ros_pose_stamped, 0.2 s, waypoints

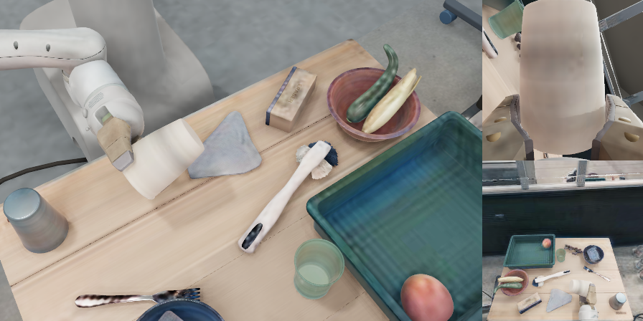R 425 -145 101, 100 -7 7, -9 -41 91, 101. Camera 813 -235 707, -45 31 -84, 56 83 0
pose: {position: {x: 0.4251, y: -0.1453, z: 0.1012}, orientation: {x: 0.588, y: 0.348, z: 0.601, w: 0.414}}
gripper: {position: 0.1015}

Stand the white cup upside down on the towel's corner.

pose: {position: {x: 0.3886, y: -0.1227, z: 0.0874}, orientation: {x: 0.647, y: 0.209, z: 0.718, w: 0.151}}
gripper: {position: 0.0983}
